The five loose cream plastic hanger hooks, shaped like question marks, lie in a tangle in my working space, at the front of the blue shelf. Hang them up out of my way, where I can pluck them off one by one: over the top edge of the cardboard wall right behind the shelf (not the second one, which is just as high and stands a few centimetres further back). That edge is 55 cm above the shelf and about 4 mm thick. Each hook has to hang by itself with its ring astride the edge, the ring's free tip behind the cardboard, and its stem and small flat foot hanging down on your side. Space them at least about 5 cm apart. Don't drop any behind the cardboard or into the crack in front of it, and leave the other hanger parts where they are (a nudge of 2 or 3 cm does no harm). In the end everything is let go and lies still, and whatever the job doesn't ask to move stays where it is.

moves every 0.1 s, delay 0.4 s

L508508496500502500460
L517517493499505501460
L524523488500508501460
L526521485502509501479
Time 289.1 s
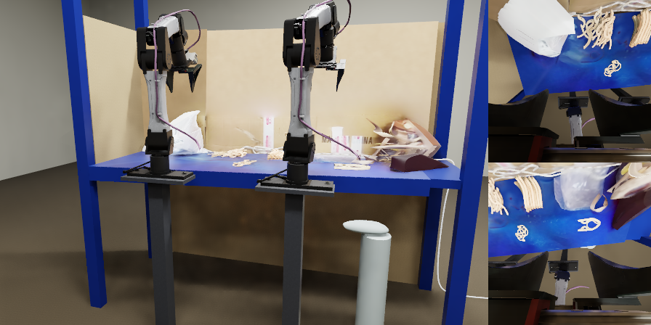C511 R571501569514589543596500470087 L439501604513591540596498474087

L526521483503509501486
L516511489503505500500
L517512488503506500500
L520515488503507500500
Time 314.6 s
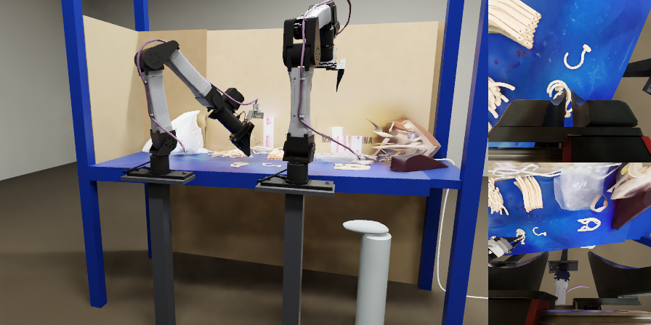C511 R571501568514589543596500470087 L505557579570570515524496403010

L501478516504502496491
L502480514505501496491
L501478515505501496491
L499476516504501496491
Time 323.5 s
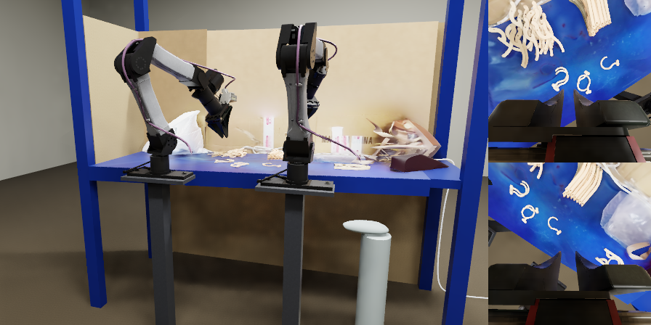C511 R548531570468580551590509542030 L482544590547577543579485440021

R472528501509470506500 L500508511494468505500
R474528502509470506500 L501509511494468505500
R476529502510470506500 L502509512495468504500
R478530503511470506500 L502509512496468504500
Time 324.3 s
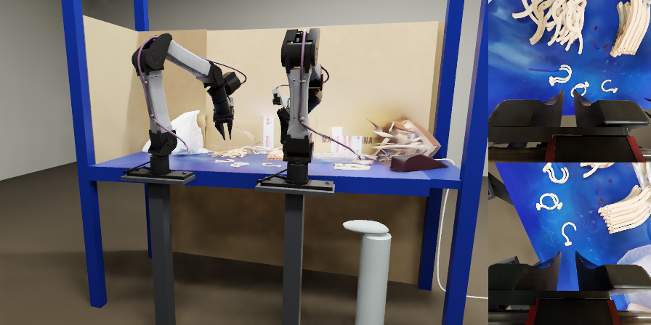C511 R535549571437570534553507584030 L484547594516588545599486493021

R491503497500497504500 L501508508498476505500
R492502497500497504500 L502511509497473505500
R492502497500498504500 L503512509497472505500
R492502497500498504500 L502511509497471505500
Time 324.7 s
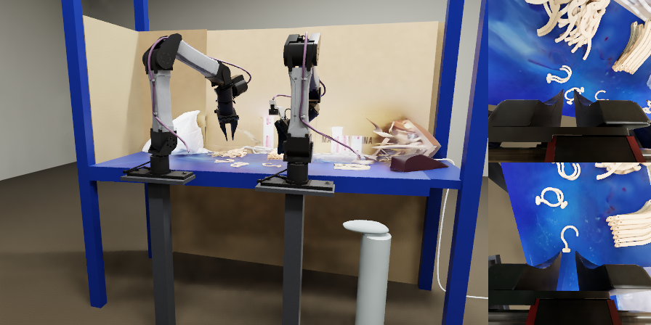C511 R532558573433567530541501591030 L485548595503591541598489518021

R492502497500498504500 L502511509497471505500
R492502497500498504500 L500512508498471505500
R493502498500498503500 L499513507498471506500
R493502498500498503500 L497516507499479505500
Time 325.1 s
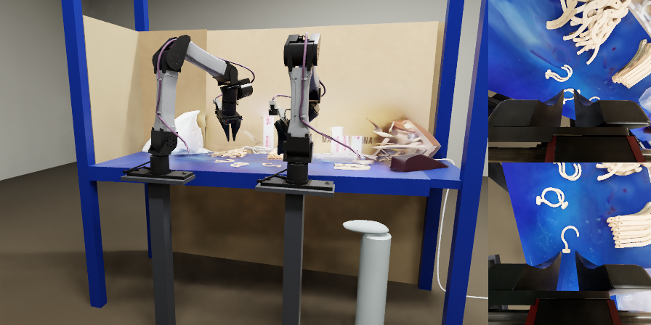C511 R532558573432567530540501591030 L486549597489594532590496543021

R493502498500498503500 L497518508501486504500
R493502498500498503500 L494518506502492504500
R493501498500498503500 L492518504501495505500
R494501497500498503500 L491521503501497505500
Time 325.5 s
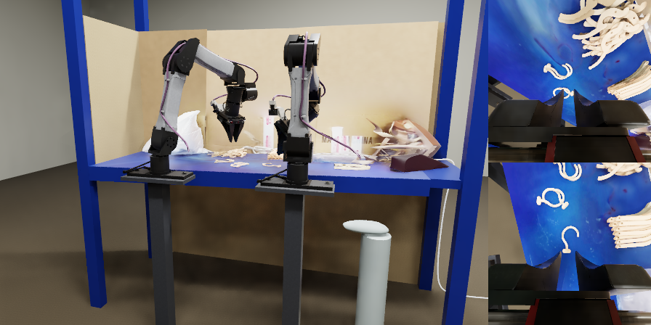C511 R531558573432567530540501591030 L487551597481595524578501562021

R496501498 L488524501500497506500
R496501498 L486525499499497507500
R497501498 L486522498498498508500
R497501498 L487520498498498508500
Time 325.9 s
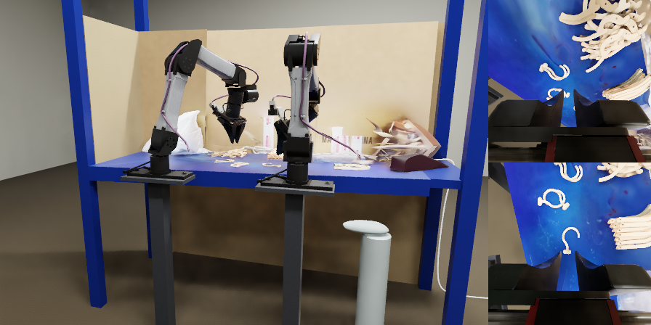C511 R531558573431566529540501592030 L488552599481595524574498567021

R497501498 L487519498498498508500
R497501499 L488518498499498507500
R497501499 L488517498499498507500
R497501499 L488517497499498507500
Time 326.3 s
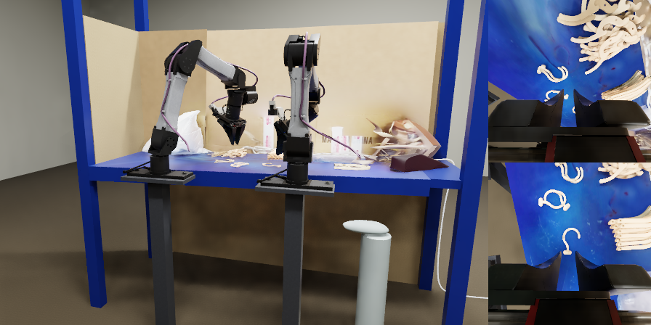C511 R530558572431566529539501592030 L488554600481595524573497568021

R497501499 L488517497499498507500
R497501499 L488517497499498507500
R498501498 L487517497499498507500
L488517497499498507500
L488517497499498507500
L488517497499498507500
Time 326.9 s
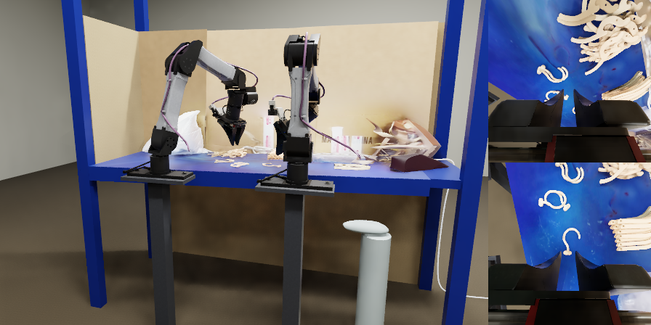C511 R530558572430566529539501592030 L488554600481595524573498568021

L488517497499498507500
L488517497499498507500
L500500500500500500500
hold
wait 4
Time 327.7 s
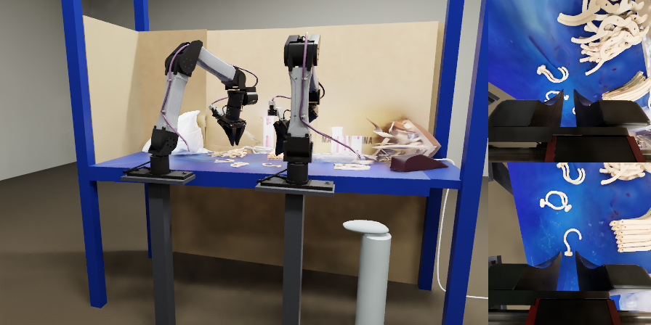C511 R530558572430565528538502592030 L488554600481595524573498568021

hold
hold
hold
hold
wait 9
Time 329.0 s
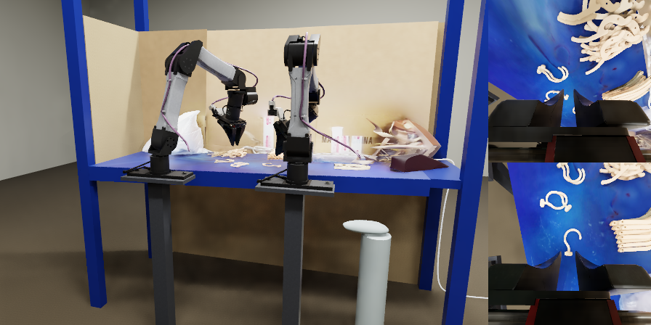C511 R530558572430565528538502592030 L488554600481595524573498568021

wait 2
R499507500 L493511498499499504500
R498515501500498500500 L486523495498499508500
R497520501 L484529494497499509500
R496521500499497500500 L482535492496498510500
R495516500 L483533492496498508500
R495513501 L484531493497498507500
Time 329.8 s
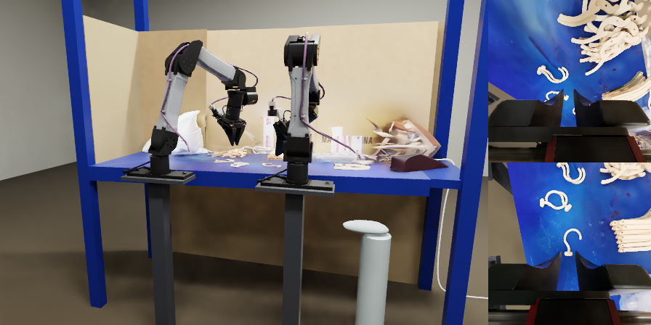C511 R530559572430565528538501592030 L488554600480595525573498568021

R496509501 L486527494497498505500
R497507501 L487525495497498505500
R497506501 L489522495497498504500
R497506501 L490520494497499504500
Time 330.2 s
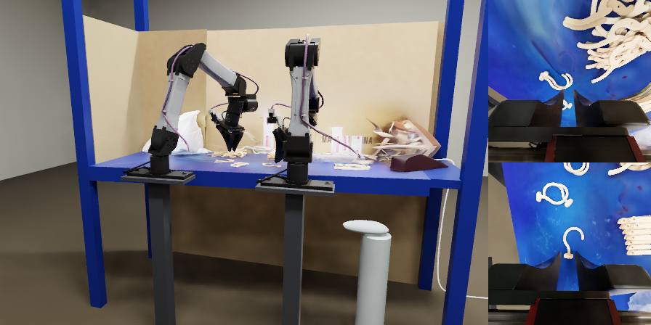C511 R529566572429565527537502593030 L485562600474594524573503568021

R497506500 L495511496498499501500
R497505500 L500504498499499498500
R497505501 L500503497
R497505501 L499503496
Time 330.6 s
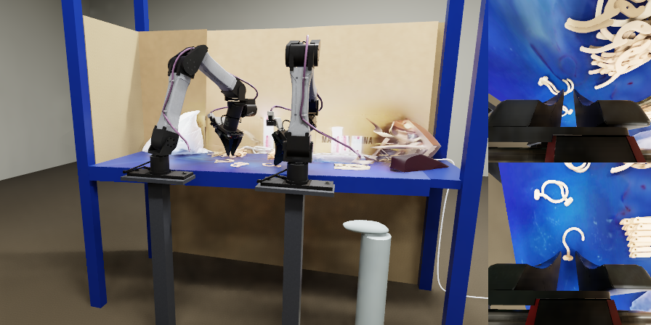C511 R528568572429565527536501593030 L484565600473593524572504569021

R497504499498500500470 L499503495
R498504498498500500470 L499503495
R499504498497501500488 L499503495
R499503498 L499503495
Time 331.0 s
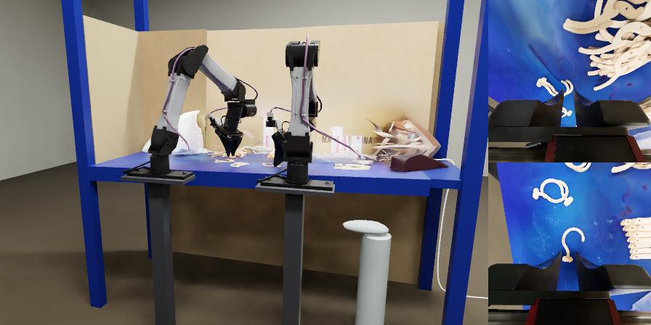C511 R528569573429565527536500593030 L484565601473593524572503569021

R499503498 L499503495
R499503498 L499503495
R499492498 L498503495
R499482498 L499502497
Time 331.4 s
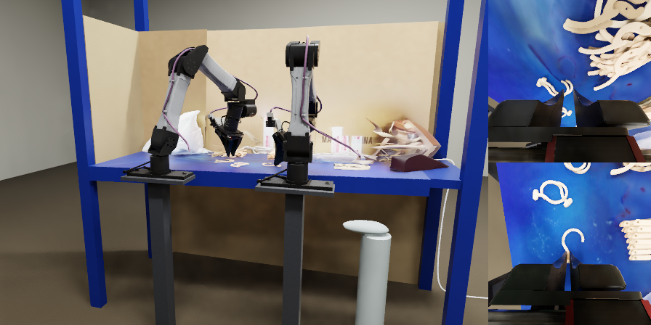C511 R528569573428564527535500594005 L484565601473593524572503569021

R502470503 L499501498
R507459513504500497496 L499500498
R515456526507500497496 L499500498
R521462530508500497496 L499500498
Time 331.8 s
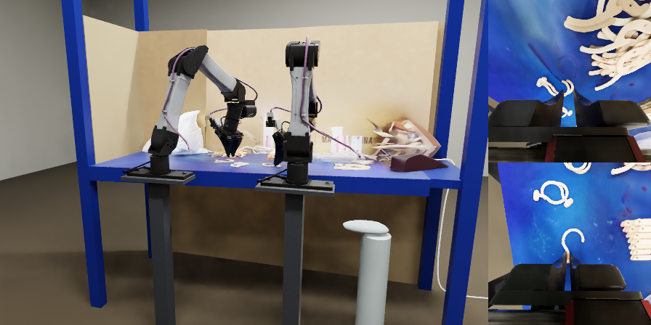C511 R527568572428564526536503593005 L484566600474594523572503569021

R521471529508499497496 L499500498
R520480524506499497496 L499500498
R518485521505499497496 L499500498
R517485520505500498496
